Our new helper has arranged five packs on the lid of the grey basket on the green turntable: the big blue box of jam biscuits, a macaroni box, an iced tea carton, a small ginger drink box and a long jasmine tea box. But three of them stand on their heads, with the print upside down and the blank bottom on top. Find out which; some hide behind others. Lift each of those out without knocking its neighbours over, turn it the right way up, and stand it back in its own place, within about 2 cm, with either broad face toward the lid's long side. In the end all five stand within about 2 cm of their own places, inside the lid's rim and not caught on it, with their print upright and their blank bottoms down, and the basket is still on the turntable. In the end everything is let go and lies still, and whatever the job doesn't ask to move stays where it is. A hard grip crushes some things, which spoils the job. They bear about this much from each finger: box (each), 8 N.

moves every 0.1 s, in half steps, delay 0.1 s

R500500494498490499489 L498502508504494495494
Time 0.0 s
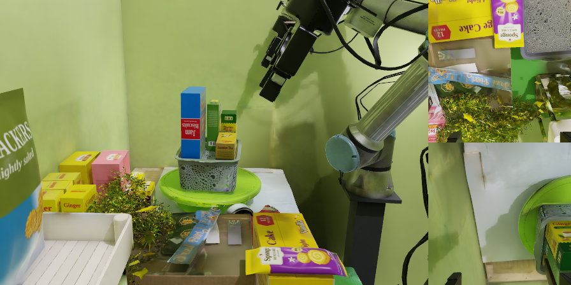C516 R543529569454589505489500401087 L521526389453588507488501401088

R500500485498480499489 L495502517509488490494
R501498469496462499489 L487504538516476480494
R499496452494448500490 L479504556522468473490
R500496429492432500495 L469508585530458463500
R501494411490420499500 L460510609533450458500
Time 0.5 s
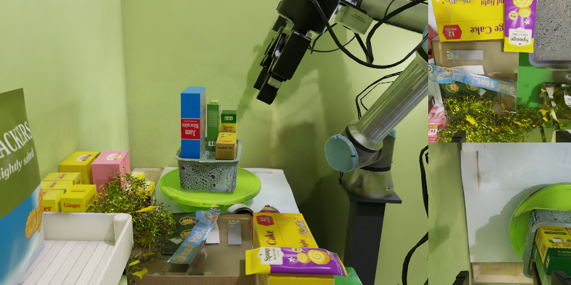C516 R543529565454589496505498400076 L519526394460591509499509400082

R501494390488412499500 L450512637539446453500
R503492376488408499500 L441514658540442449500
R503492361488406499500 L434516677542440448500
R503492353487406500500 L431518688540440447500
R505490347487406500500 L426518695540440447500
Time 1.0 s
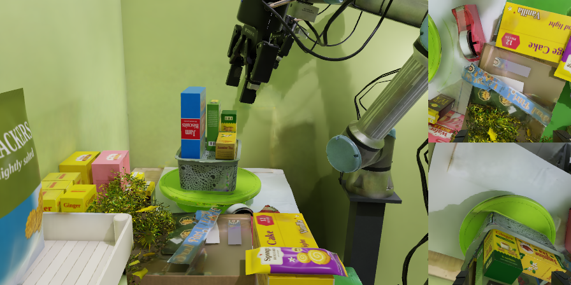C516 R543528548463588471549492413076 L511529416480596519532525409078

R504490343486404498500 L425518699540440447500
R507490342486404498500 L425520701540440449500
R507490342486404498500 L424518703540442449500
R507492346488404499500 L427520702542440450500
R506492350488404499500 L427520702542440448500
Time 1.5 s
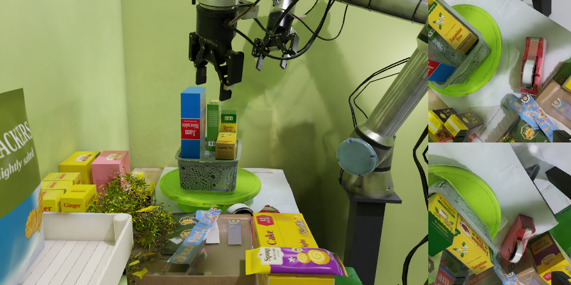C516 R544527524483586451584487448076 L500532446497593536565529430078

R505492360488404499500 L431522694542440448500
R506492366488404499500 L433522687543440446500
R506494385488408499500 L442522671543440446500
R506496400488412499500 L448522656543440446500
R506496423490426499500 L459522628540442449500
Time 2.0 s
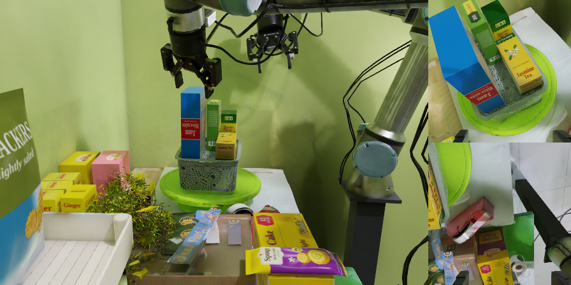C516 R544525505510583444599484495076 L490535473507582557590520461078

R504498443492438500500 L469520606539446453500
R502498463494458498500 L480520577533454460500
R502498478496472499500 L488516555527462464500
R501500488498484499500 L494512534520474475500
R502500494500492500500 L496508520513484485500
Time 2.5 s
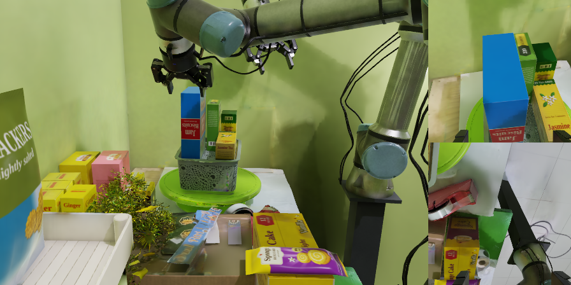C516 R545525498525580446597484521076 L486538487507569572599504487078

L497506510507490492500
L499504504503496497500
hold
hold
hold
